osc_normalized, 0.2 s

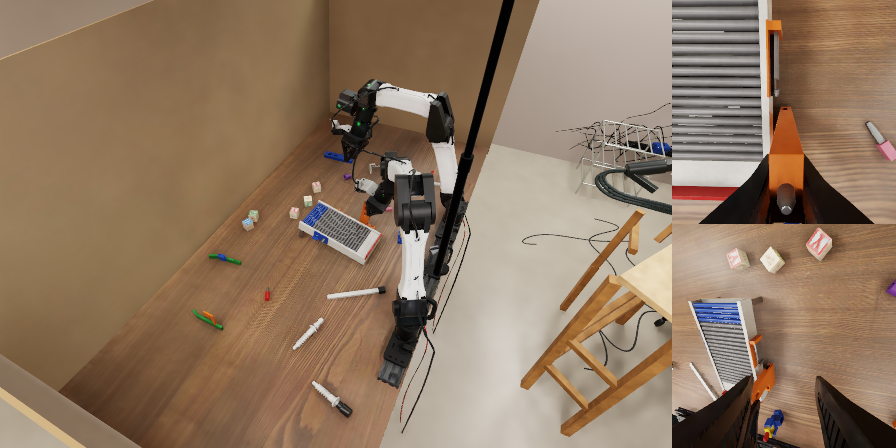R 398 -213 213, 16 33 -93, -7 -94 -34, 46. L 259 -93 106, 39 -1 -92, -5 -100 -1, 14. Camera -65 832 1046, 31 -62 -72, -90 -44 0

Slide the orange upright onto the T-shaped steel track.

[0.000, 0.000, 0.000, 0.000, 0.000, 0.000, -0.03, -0.003, -0.005, -0.001, 0.000, 0.000, 0.000, 1.00]
